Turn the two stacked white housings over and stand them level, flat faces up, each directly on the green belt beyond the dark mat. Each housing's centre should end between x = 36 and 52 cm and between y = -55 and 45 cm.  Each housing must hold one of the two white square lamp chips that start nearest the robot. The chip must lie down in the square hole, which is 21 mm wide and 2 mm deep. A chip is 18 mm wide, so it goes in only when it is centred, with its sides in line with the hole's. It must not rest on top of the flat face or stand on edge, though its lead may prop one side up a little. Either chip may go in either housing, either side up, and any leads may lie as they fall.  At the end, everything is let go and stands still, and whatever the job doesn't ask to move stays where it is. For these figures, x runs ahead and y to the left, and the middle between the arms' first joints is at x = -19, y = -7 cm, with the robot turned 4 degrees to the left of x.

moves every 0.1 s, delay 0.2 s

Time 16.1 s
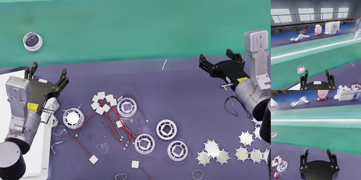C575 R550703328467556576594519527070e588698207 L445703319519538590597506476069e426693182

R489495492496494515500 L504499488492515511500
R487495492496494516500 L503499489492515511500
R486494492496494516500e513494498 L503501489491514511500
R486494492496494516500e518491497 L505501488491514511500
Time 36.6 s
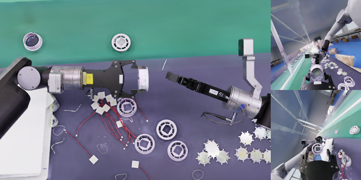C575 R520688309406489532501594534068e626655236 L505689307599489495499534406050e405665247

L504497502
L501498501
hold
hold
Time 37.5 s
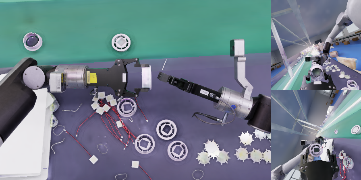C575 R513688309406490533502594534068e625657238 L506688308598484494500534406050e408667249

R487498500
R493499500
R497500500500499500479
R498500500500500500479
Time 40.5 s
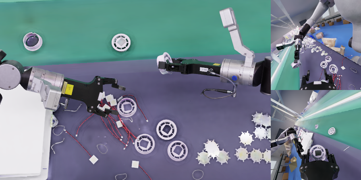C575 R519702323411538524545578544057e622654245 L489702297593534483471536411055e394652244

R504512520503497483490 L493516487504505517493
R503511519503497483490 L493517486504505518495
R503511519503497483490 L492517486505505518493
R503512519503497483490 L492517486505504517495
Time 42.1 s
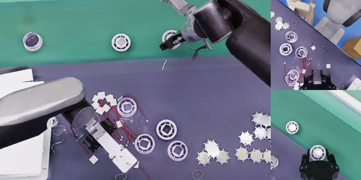C575 R526729350475594525578503563057e592649275 L479730275519597482430500428026e399639255

R501514500 Le503488505
R499512499 L498500502
R500511499500500499490
R500509499e496496503
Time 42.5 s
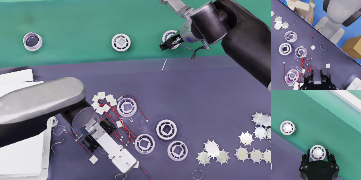C575 R527734352478594527578501563057e590649276 L478730275519597482430500428026e400636256

R500509499e496494503
R502506503501499498490 Le504489505
R501505502 Le504488505
R500503500
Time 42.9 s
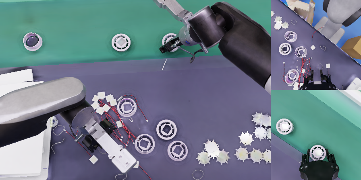C575 R527738351479594527578500563057e589649277 L478730275519597482430500428026e400636256

hold
hold
hold
R500500500500500500514 L492503488
R500500500500500500513 L484505475
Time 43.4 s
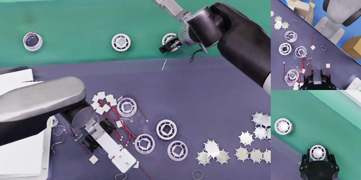C575 R527739352479594527577499563057e588649277 L478730275519597482430500428026e400634257

R500500500500500500510 L480506470
L484517477
L488528483
L491527485
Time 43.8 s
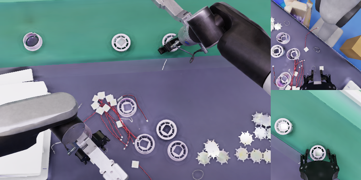C575 R527739352479594527577499563068e588649277 L473733267519597483430501429026e395634252

R500490500 L495514491
R500480500e505485502 L498504497
R500483502e503485502
R504485500
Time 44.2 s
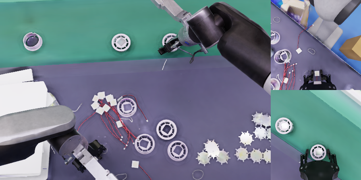C575 R526737351479594526577499563068e588648277 L470740262519597482430500428026e394637250

R505486495
R505485496
R503487497
R502490498
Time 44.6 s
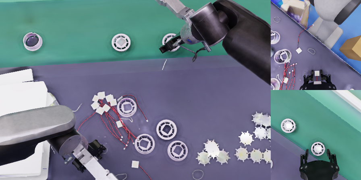C575 R528731350480594527577499563068e591643277 L470740262519597482430500428026e394637250

R502491498e504488500
R503491498e504487500
R505491499
R503491499
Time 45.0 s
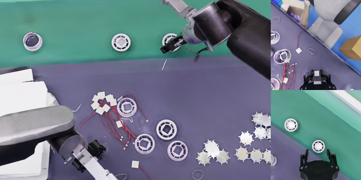C575 R528728348479594526577500563068e593641276 L470740262519597482430500428026e394637250

R502494498
R501496500
R500498501e499494501
Re499494501
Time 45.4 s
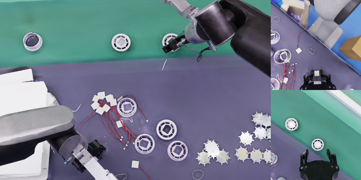C575 R529726348479594527577499563068e595639276 L470740262519597482430500428026e394637250

R500498501
hold
hold
hold
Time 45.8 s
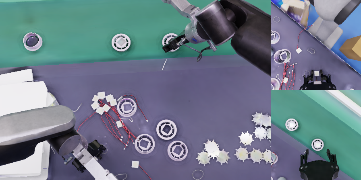C575 R529725348479594527577499563068e595637276 L470740262519597482430500428026e394636250

hold
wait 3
R506496489500497500500 L500501500
R512492479499494499500 L500502500
R517491476499493499500 L500503499
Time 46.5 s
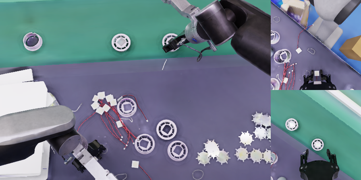C575 R529725347479594527577499564068e596637276 L470740263519597482430500428026e394637250

R516490475500493499500 L500502499
R517490474500493499500
R516490475500492499500 L500502499
R516490475499493499500e519483484 L500502499500500500489
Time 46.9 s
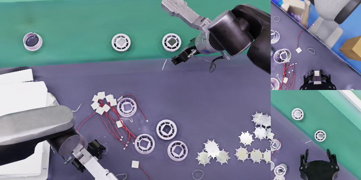C575 R535722337477595524570499572068e604633271 L470741263519597482431500428025e394637250

R516491474499493499500e518483483 L500503499500500500489
R516490476500492499500 L500503499500500500493
R514490475500492500500
R512491473500492500500 L500494500
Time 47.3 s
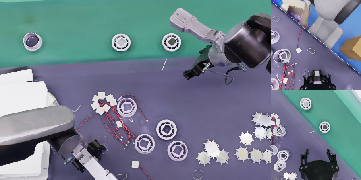C575 R541718326476595520561499580068e612628264 L470741263519597482430500428017e394637250

R510492472500492499500 L500487500
R506494476500493499495 L501475505500496500500
R503496479500494499495 L502467511500492500500
R502497480500494499500 L502464515501490500500
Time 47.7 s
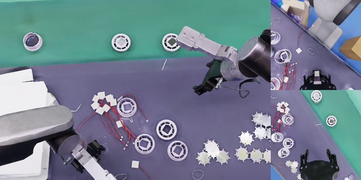C575 R546715315475595516550499586068e619625257 L470738262519596482431500427017e393635250

R502498488499497500500 L501476510501494500500
R499499485499496500494 L503482516501491500500
R497500478500493499494e503492494 L505480524500485500500
R497500481500494499500e502492495 L503484523501488500500
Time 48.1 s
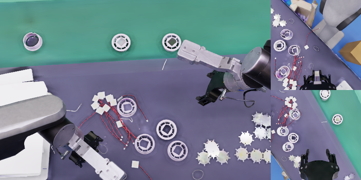C575 R546714308474596514544499590063e622624253 L471727267521597484440500420017e391631247

R495499483500494499492 L504491525501488500500
R490501478500492499492 L506494531500483500500
R492502483499495500495 L506496522501489500500
R490503485499495500491 L506497522501489500500
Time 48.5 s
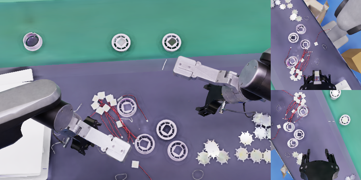C575 R545714301474596512537498593057e622622252 L471722275523597488455499411017e392630248

R486505481500493499492 L507497530500484500500
R489504485500495499495 L505498523500489500500
R488506484499495499492 L506498522500489499500
R483507481499494499493 L507498529500484499500
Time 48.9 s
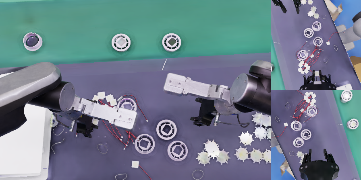C575 R540715293474596509527498596045e622622253 L473721287525597494476500403017e394631251

R486505485499495500495e492494510 L505498522500489500500
R486505487499496500493e490494512 L506499522500489500500
R482506486500495499493 L508499530500484500500
R485505488500495499495 L506498522500489500500
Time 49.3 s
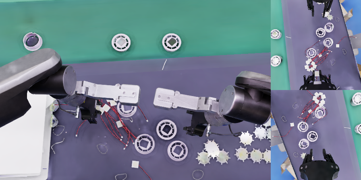C575 R535717287474596506521499598037e619622257 L474720297526597499494500400017e397633254

R484507488499496499495 L507499521500489500500
R479508488499496500500 L507500529500484500500
R484507489499497500500 L507500521500489499500
R484507491500498500500 L507501521500489499500
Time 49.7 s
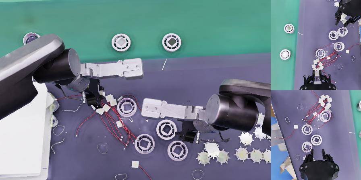C575 R528720282475597505516499599030e614622262 L476720308525597504515500401017e401636257

R478509491500498500500e479502519 L507502530500484500500
R482507491e482499516 L507501521500489500500
R484508495 L508502521499489499500
R478510497 L507504530499484499500
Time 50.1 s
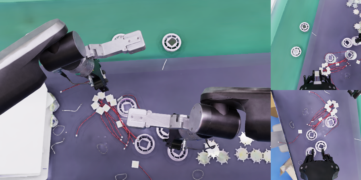C575 R521722278474596504513499599029e608623268 L478720319524597509533501406017e406640261

R482508495 L507503522500489500500
R483507495 L508505519500490500500
R482507497 L508506524500488499500
R481508496e479504513 L508507522499488499500e520503509
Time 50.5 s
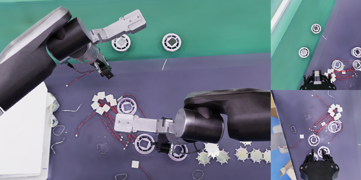C575 R514725277475597504513499599029e602625272 L479722327522597512547500412017e412644264

R489505498e486499508 L505504511499493499500e511495507
R492504499 L502501511500495501500
R491503500 L503502513500494500500
R490504498 L506502512500495499500
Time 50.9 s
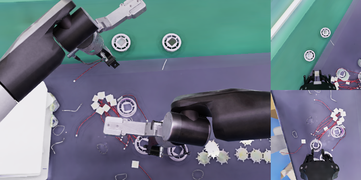C575 R508728276474597504513499599029e595627276 L480724336520597515561500421017e419646267

R492504498 L504503509500496500500
R494503499 L503502507500496500500
R494502499 L504502505500496499500e507493504
R494502499 L503502506500496499500e507490505
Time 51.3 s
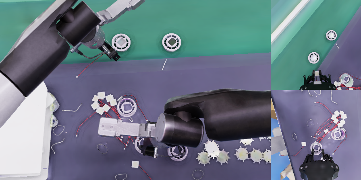C575 R505729275475597504513499599029e592628278 L481725341519597517566501425017e422647269

R494503499 L500500509500497501500
R494503499e492498504 L502500507
R496501499e494497503 L503500502
L502499501
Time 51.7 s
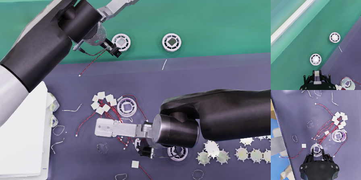C575 R503730275474597504513499599029e590628279 L481726344518597518570500429017e425645270

L502499500
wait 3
R496502486500499499500 L509506508500499500500
R492504474 L516512515500498500500
R490505467 L518513515
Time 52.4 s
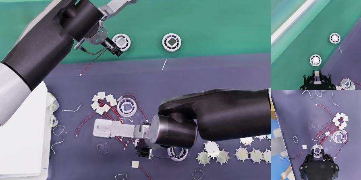C575 R502730274474597504513499599029e588628279 L482726344519597518570500429017e426645271

R493504476 L512510510500499500500
R495508484 L506509505
R497512489 L504510502
R498514490e499516500 L503510501e510498502
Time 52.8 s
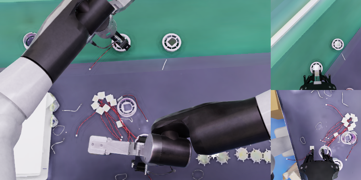C575 R500732265475597505512498599029e584631281 L487731350518597519572500430017e437646273

R499512493e500515499 L502508501e508496502
R498509493 L499505503
R498507495 L501504502
R499507495 L502504501
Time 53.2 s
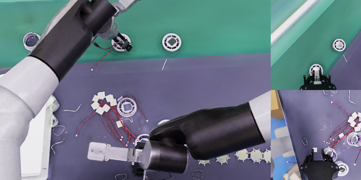C575 R499736262475597504512499599029e583636281 L488734351518597518572500431017e441646274

R499508496 L502505500
R499508495 L501506500500499500500
R499505496 L501504500
R500502497 L501502500
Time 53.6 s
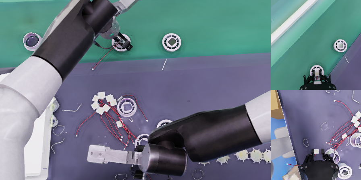C575 R499739261475597504512499599029e582638281 L489735352518597519572500431017e443646274

hold
hold
hold
hold
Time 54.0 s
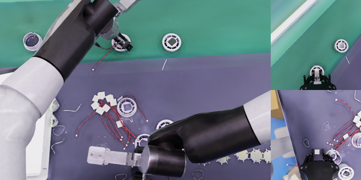C575 R499739260475597504512499599029e582639281 L488736352518597519573500431017e443646274

hold
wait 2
R500503499 L501500500500500500505
R500506499 L500500500500500500505
R500505499
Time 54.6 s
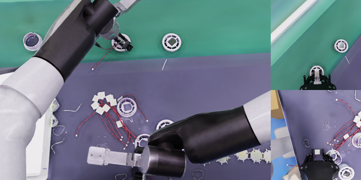C575 R499740260475597504512499599029e582639281 L489736352518597519573500431017e443647274

R500502499
R500502500 L500496500
R500502500 L500492500
R501503500500500500486 L499492501
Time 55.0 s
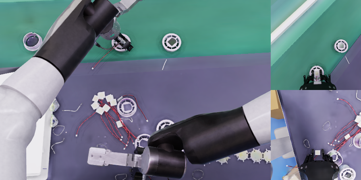C575 R499741260475597504512499599028e582640281 L489736352518597519572500431021e443646274

R501504500500500500486 L498494501
R502503501500500500490 L498499500500500501490
R502502502 L498501501500500501490e503495501
R502495501 L500506503500500501493
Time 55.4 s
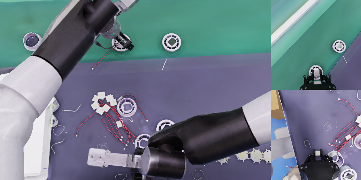C575 R498741259474597504511499599017e582640281 L489734352518597519572499431020e443645274

R502487501 L502508506
R500474506500502500507 L502507503
R500466513500503500500 L500505500
R499467515501504500500 L498503501
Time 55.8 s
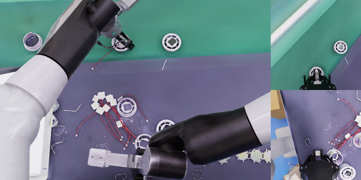C575 R499738259475597503512500599017e583638281 L490736353518597518572500431011e446645274

R503472520502505501500e515487495 L498502501
R508475525501506501500e519487493 L498502500
R510479525500507500500 L498502500
R512486529501507500500 L499501500
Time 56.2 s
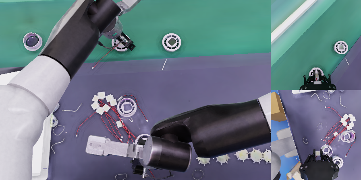C575 R500726265475597505518500598017e587632280 L490737353518597518572500431011e447646274

R516492532501507500500 L499500500
R516494532501507500500 L498499500
R516495532501507500500 L499499500
R518496533501508500500 L499498500
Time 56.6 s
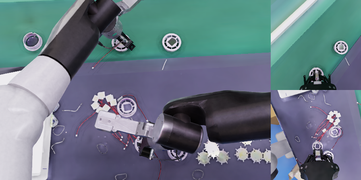C575 R504722274476597506526500597017e593628277 L490737353518597518572500431011e447646274

R517497531501508500500 L499498500
R517497531500507500500 L499497501
R518497533500507500500e508489494 L499497501
R518496532501507500500e506488495 L499497501
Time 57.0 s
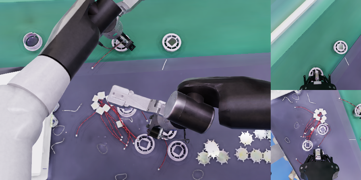C575 R511721288477597509536500593017e599627274 L491737353518597518572500431011e447645274

R518496532501507500500 L494483498500499500505
R518497533501508500500 L488470497500499500505
R517498531501508500500 L487466499e472475502
R516499531500507500500 L481477495501500500515e470479499
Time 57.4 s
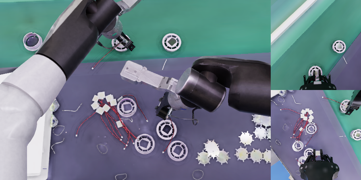C575 R517720300477597512545500589017e602624272 L489733351518597518572500431014e443644274

R517500533500507500500 L471485492501501501514
R516500531501507500500 L470491490500500501509
R515502530500507500500e494494503 L472491490500499501515
R515503533500508500500e491495505 L472490489500500500514
